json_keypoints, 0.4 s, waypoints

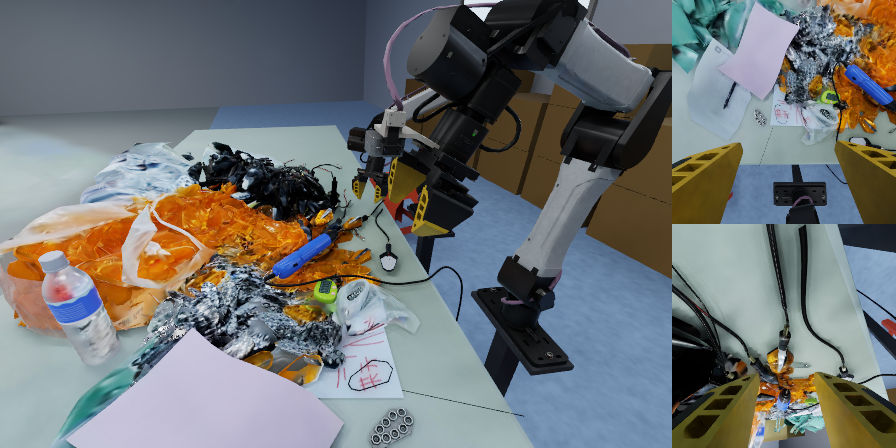R 202 -271 81, 24 28 -93, -76 65 -1, 54. L 276 274 312, 48 1 -88, 0 -100 -1, 94. Camera 421 641 503, -11 -87 -49, -99 13 -1
{"right": {"points": [172.5, -304.1, 192.7, 230.2, -294.9, 81.4, 173.3, -246.9, 80.9]}, "left": {"points": [219.1, 273.0, 417.7, 276.4, 216.8, 311.7, 276.1, 331.2, 312.6]}}

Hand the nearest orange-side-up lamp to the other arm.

{"right": {"points": [166.7, -302.4, 183.7, 224.4, -297.1, 72.4, 173.7, -244.0, 72.9]}}
